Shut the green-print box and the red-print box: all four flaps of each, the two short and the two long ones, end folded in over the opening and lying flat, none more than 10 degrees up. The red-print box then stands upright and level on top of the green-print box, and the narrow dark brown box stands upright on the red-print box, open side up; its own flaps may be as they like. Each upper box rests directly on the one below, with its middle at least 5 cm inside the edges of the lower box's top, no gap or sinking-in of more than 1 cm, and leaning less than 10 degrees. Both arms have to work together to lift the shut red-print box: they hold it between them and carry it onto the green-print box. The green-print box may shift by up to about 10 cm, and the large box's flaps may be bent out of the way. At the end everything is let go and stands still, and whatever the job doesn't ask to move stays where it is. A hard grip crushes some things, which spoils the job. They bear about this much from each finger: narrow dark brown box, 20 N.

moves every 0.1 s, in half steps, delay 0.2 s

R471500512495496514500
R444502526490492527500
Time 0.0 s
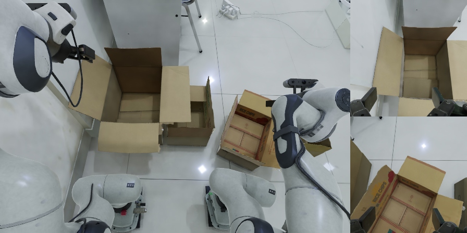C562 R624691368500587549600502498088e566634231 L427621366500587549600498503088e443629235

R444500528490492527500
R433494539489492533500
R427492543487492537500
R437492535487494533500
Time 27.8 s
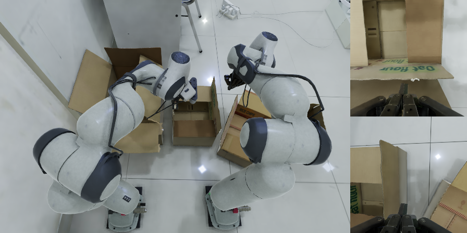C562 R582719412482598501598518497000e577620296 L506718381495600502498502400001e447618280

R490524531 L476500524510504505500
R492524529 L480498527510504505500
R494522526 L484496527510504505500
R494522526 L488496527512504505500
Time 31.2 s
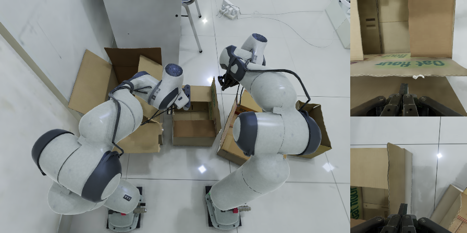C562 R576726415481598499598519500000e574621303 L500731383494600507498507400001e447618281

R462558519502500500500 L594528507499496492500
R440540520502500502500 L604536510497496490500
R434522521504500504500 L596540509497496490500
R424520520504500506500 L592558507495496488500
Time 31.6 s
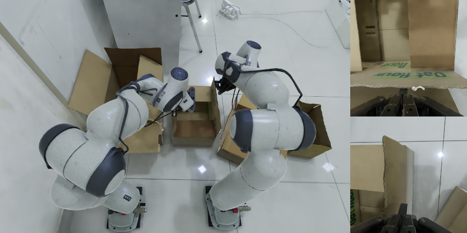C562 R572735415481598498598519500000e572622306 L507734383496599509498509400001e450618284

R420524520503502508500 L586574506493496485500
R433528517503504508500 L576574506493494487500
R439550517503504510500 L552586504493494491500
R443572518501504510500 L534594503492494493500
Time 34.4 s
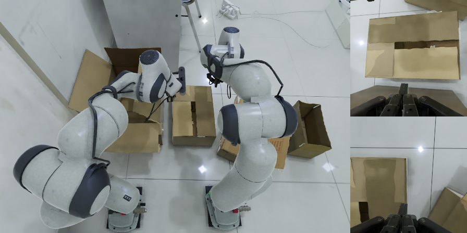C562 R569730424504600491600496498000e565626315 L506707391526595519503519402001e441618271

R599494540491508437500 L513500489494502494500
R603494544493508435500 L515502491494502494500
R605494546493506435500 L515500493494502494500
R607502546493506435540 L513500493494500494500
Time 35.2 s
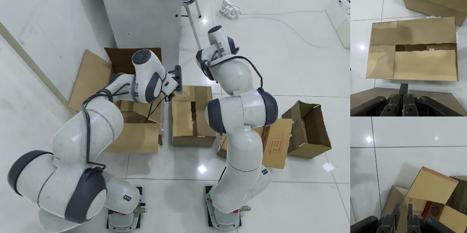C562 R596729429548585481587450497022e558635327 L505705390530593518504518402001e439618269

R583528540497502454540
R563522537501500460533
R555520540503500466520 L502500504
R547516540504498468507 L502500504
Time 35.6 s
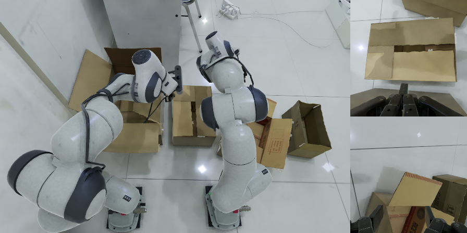C562 R606734431561576477578437498075e555641333 L505705389531594517504517402001e439618269

R545514541504498472500 L502500504
R543514541504496474500 L502500504
R539512541506496476500 L502500504
R535510539506496476500 L502498504
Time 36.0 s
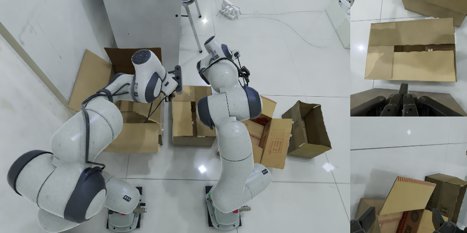C562 R612738432567570475572430499088e553646337 L505705389531594517504517402001e438618269

R531508538506496478500 L502498504
R527506538506496478500
R527506538505496480500
R527506538507496481500
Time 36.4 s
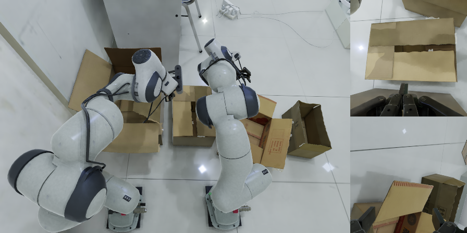C562 R615741432570567474569427499088e553649340 L506705390531594517504517402001e439618269

R523502536507496481500
R520500534507494482500
R516496533507494484500
R514494533507494484500
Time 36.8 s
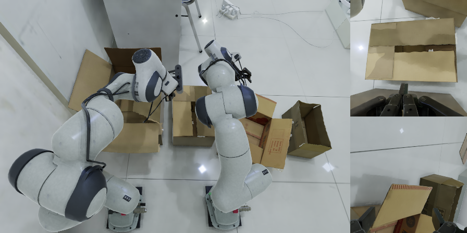C562 R617742433571565473567426499088e552650341 L506705390531594517504517402001e439618269

R514494531507494484500
R514494531507494484500
R508498527505496488500
R505498518503498492500
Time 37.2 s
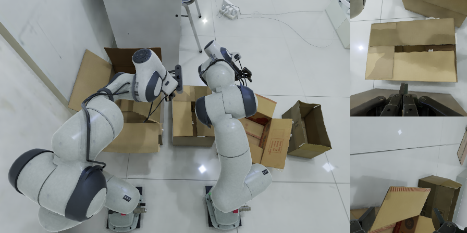C562 R618742434573563475565424499088e552651342 L506705390531594517504517402001e439618269

R501498510
R500496504
hold
R498496496
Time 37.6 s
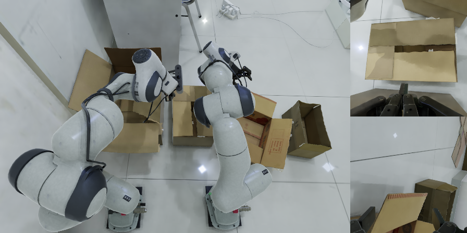C562 R619742438576561477562421498088e551653343 L506705390531594517504517402001e439618269

R500498494
R498500494
R498500494
R498500494
R508528497495502490500
R518556499490502479500
R518556499490502479500
R532562502490502479500
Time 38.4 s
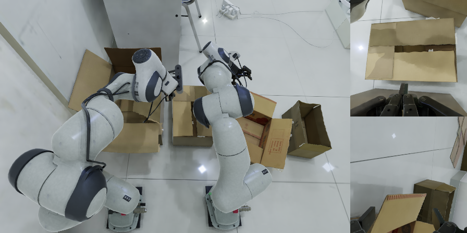C562 R620742438577559477560420498088e551655344 L506705390531594517504517402001e439618269

R544556503491502483500
R556540496495502488500
R563526489496502494500
R565516483
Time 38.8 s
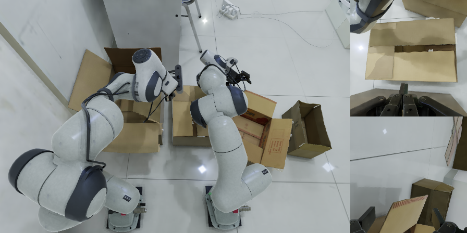C562 R623751436582551474553415502088e549662347 L506705390531594517504517402001e439618269

R562510479
R544508481
R523508486
R503476486500498502500
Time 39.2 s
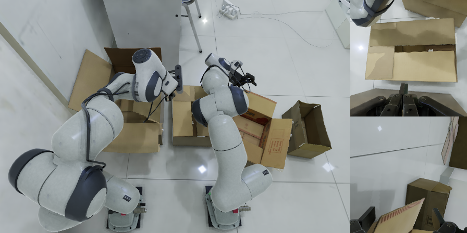C562 R633753434583548472550414503088e551664349 L506705390531594517504517402001e439618269

R493444487500498500500
R491444485
R486428471500500504500
R483422459500500506500
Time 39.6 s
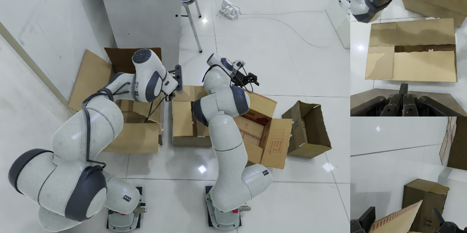C562 R635751434584547473549413503088e551662349 L506705390531594517504517402001e439618269

R485438459498500506500
R482440445503498518500
R479442430506496531500
R483458429511494543500
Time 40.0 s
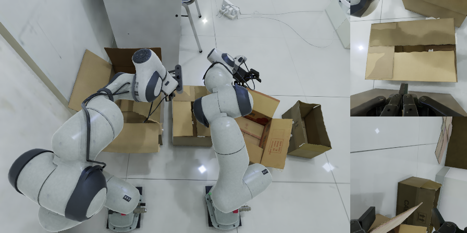C562 R633740432584548474550413500088e552654344 L506705390531594517504517402001e439618269

R485472433516492551500
R492496443518492557500
R493514453518494559500
R497528464519494562500
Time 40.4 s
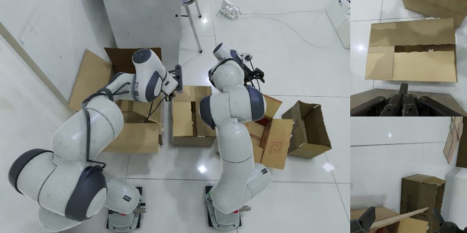C562 R633733426576561478562421496088e556642334 L506705390531594517504517402001e439618269

R498534472519496562500
R494534475519496562500
R490530475517496561500
R481520458517496561500
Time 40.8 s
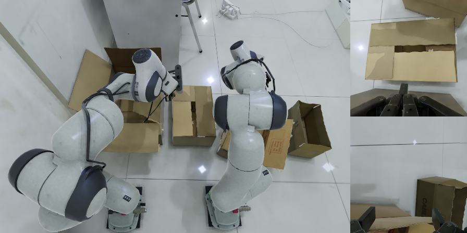C562 R636735421558580486580440490088e565632325 L506705390531594517504517402001e439618269

R474512440517496561500
R464508421516496557500
R457508409514496553500
R452504416513496547500
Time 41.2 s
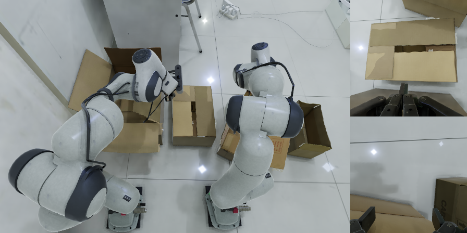C562 R637739415535593491592464487088e573628318 L506705390531594517504517402001e439618269

R446516422513496543500
R443528428511496539500
R446534438512496533500
R450548442510498527500
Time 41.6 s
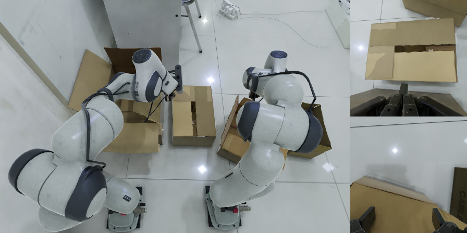C562 R634742402516598494598483486088e578623308 L506705390531594517504517402001e439618269

R454556448512498523500
R459554457513498519500
R466564465511498515500
R474570474509498511500
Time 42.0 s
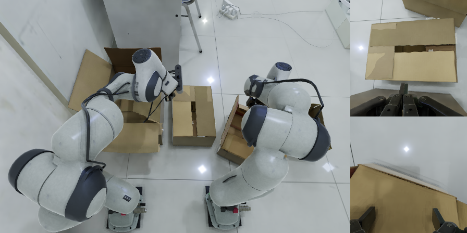C562 R629750392506600495599494487088e580622303 L506705390531594517504517402001e439618269

R481562485509498509500
R490556495508500507500
R496552504506500504500
R499542510
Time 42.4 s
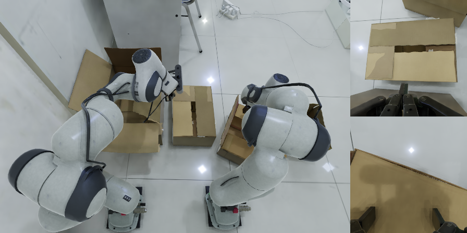C562 R625760387502600498599498487088e580622304 L506705390531594517504517402001e439618269

R501536512
R503494510506488504500
R505456508507478509500
R508428507507472511500
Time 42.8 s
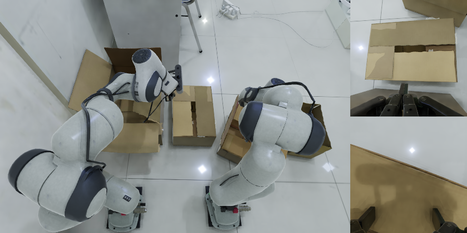C562 R625765386501600498599498488088e579623307 L506705390531594517504517402001e439618269

R510402501509466513500
R510382495511460515500
R511392489511464513500
R516402473511460513500 L521502492500516498500
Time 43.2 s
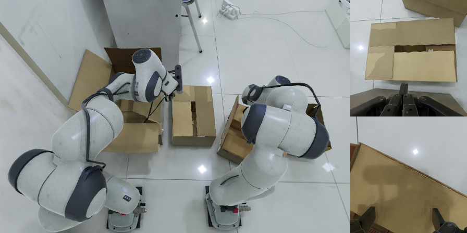C562 R626759387499600500600501501088e581622304 L506705390531594517504517402001e439618269

R519412459511454513500 L543504485498530496500
R525428438511454511500 L560506478497538492500
R528436424511458511500 L574508479497538490500
R525444414511462511500 L577510486497536490500
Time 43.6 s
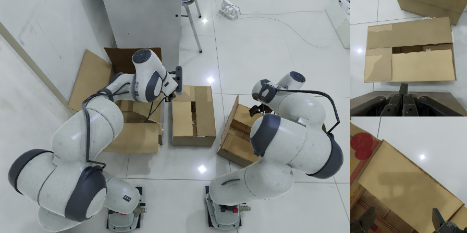C562 R629747384493600503598506521088e584620292 L507706388532594515496517402001e439618269

R519450405511466511500 L581516490497534490500
R515454403511468509500 L587522492495534490500
R513458403513470509500 L591526495495534488500
R505466430512478507500 L572522503495524492500
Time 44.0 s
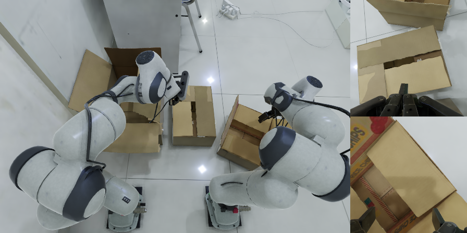C562 R635741372488599504592509538088e586619280 L515706383538592509479518404001e439618271

R507468430512478507500 L574524504497520492500
R512468425512476505500 L578524502497520492500
R520468415512474505500 L589526497499522490500
R515472433512480505500 L574522502499516492500
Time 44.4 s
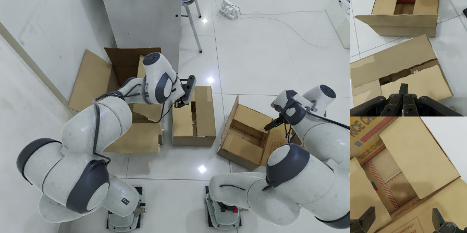C562 R638738361485599505587511548088e587620268 L524709380542591502468517407001e441618275

R517472431514478507500 L576526504498512494500
R519472427514474507500 L582528504500508494500
R528472416514470507500 L592532501500508494500
R521474435514478505500e485518437 L580528506502506496500
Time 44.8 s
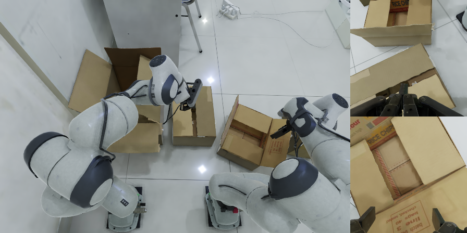C562 R642736350482598507582511557088e587622259 L532712376545589498461517410001e443618278

R529476440516474505500e490518445 L586534502
R536478445518468503500 L592538501
R536484449516466503500 L592536499
R550492452516464505500 L601544495
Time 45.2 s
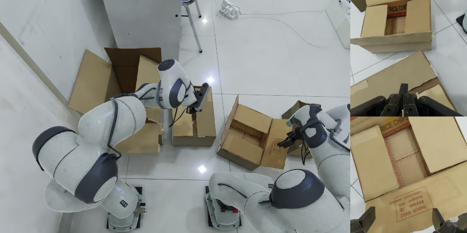C562 R646735340478597509574510567088e587624252 L540715374545589497457518411001e446618281

R553498460516464505500 L601546495
R554502470516466505500 L596546497
R541498483512476503500 L578538504
R539502491508478503500 L570534505
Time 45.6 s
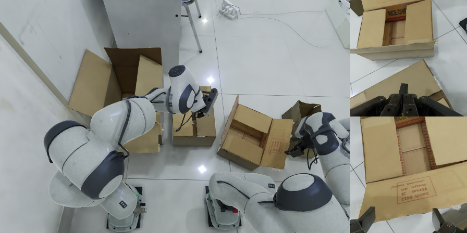C562 R652736332474596512561506579088e589625249 L550720370545589497456519412001e450618285

R536502495506480500500 L562530507498496496500
R536504495506480500500 L560528506498496496500
R536504495504484500500 L558526504498496496500
R534502497504486500500 L554524506
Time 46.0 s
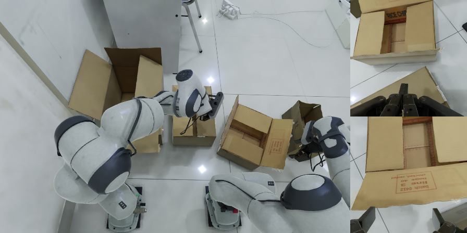C562 R657739330472595514553503585088e593626249 L557724369545589496456519412001e454619288

R532498500504488500500 L552524506
R530496502506490500500 L550522506498494498500
R530496504506490500500 L550522506498494498500
R528496504506490500500 L550522506498494498500
